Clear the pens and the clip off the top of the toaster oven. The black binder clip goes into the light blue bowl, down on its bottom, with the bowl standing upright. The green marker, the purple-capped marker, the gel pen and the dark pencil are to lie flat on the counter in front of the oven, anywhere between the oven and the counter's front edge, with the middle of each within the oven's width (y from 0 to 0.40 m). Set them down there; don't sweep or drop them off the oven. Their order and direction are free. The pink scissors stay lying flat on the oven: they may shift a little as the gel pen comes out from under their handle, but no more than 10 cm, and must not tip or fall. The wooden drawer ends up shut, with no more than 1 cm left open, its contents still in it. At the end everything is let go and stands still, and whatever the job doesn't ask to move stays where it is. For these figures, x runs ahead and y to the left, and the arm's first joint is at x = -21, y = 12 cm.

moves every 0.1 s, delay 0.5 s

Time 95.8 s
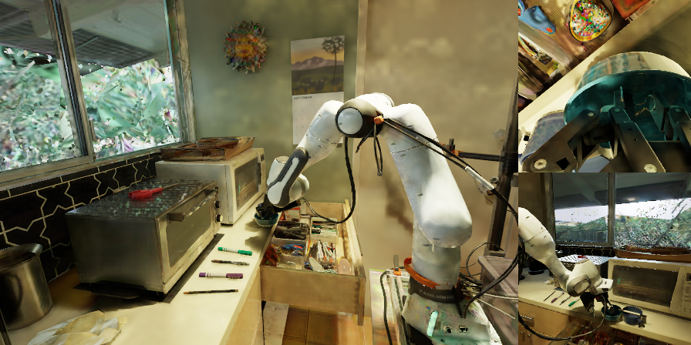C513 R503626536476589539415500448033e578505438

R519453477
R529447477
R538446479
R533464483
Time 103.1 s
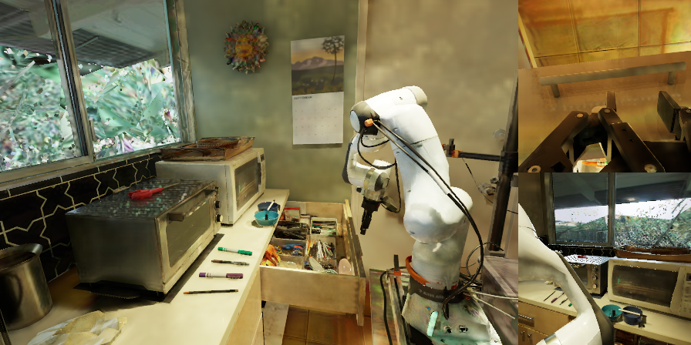C513 R619647537479598504464496407045e599504453

R475501512504501502500
R465501514504501503500
R455501517505501504500
R447501519505502504500
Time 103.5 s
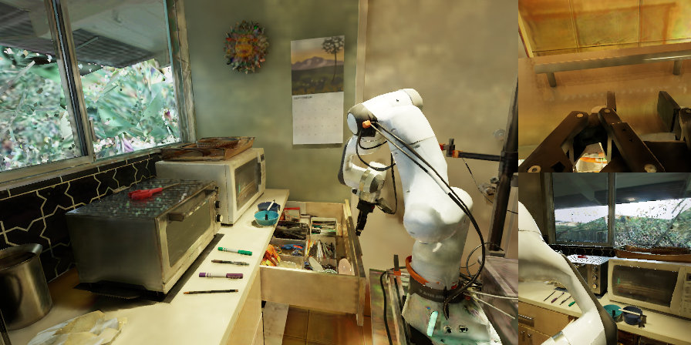C513 R614649538478598504466497406045e598505455

R455501517504502503500
R454501517504503503500
R453501517504503503500
R456501517504503504500
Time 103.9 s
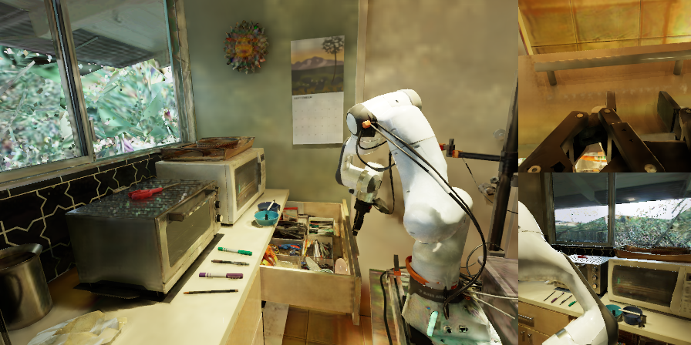C513 R609649540477597505467497406045e597506455

R454501517504503504500
R452501518504503504500
R453501517504503503500
R451501518504502504500
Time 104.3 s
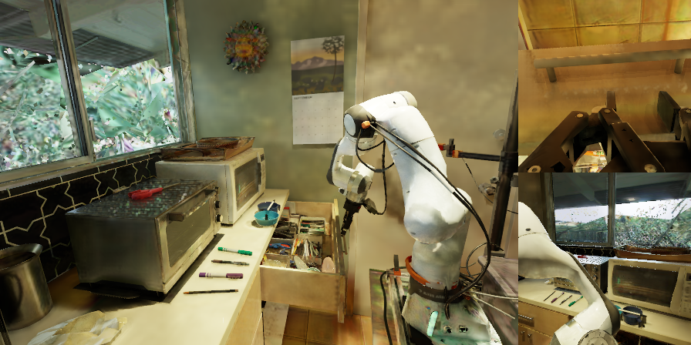C513 R596649543473596506468497405045e594507455

R449500518504502504500
R451500518503503504500
R450500518503503504500
R449500518504503504500
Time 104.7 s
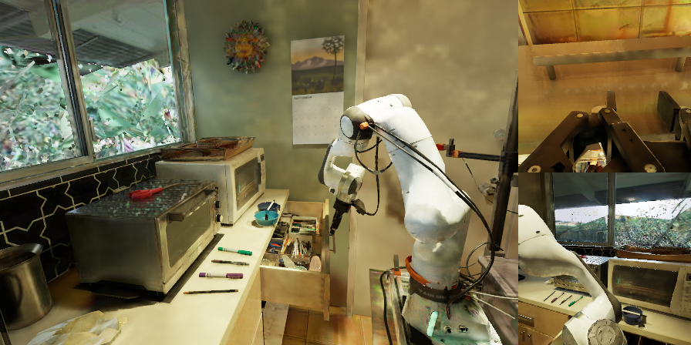C513 R583649546470595507469497405045e591508456

R451500518504503504500
R450500518504503504500
R449500519504503505500
R450500518503503505500
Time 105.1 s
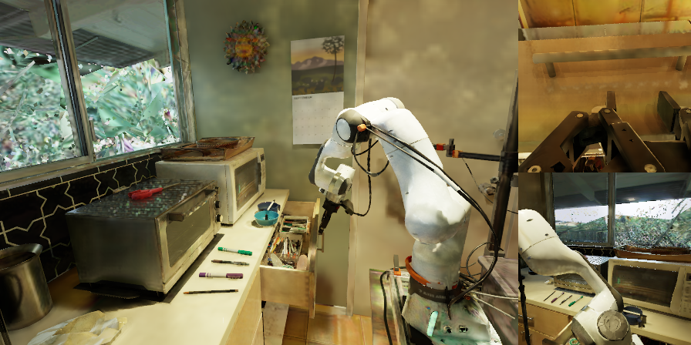C513 R570649550466594508470497405045e588511457

R449500519503503505500
R449500519503503505500
R450500518504503505500
R463500515503503504500
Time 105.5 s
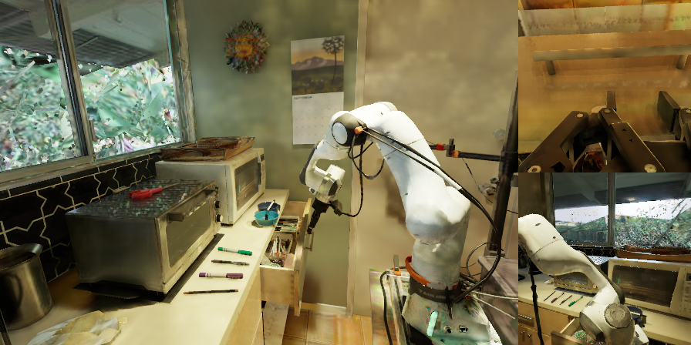C513 R557649553463592509471498404045e584513458

R467500514503503503500
R473500513503503503500
R478501513503503502500
R481502513503504502500
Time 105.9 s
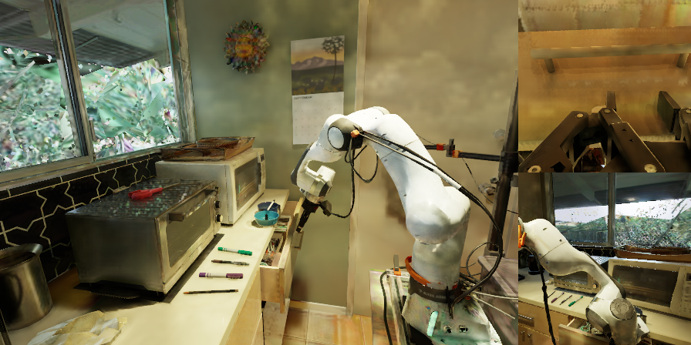C513 R543649556460591510471498404045e581517459

R484502512503504502500
R486502512503504502500
R487502511503504501500
R488502511503504501500
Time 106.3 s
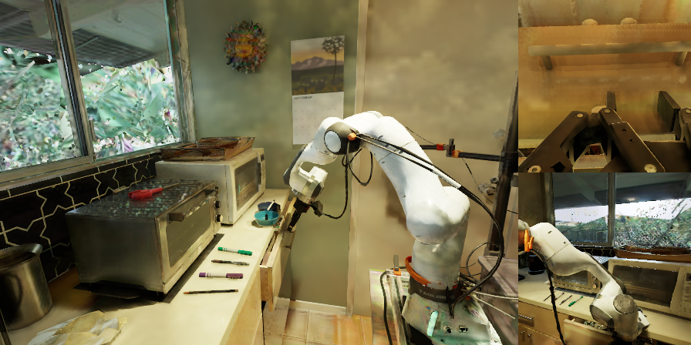C513 R533649559457590510472498404045e578520460

R489501511503504501500
R488501511503504501500
R490501510502504500500
R493501510502504500500
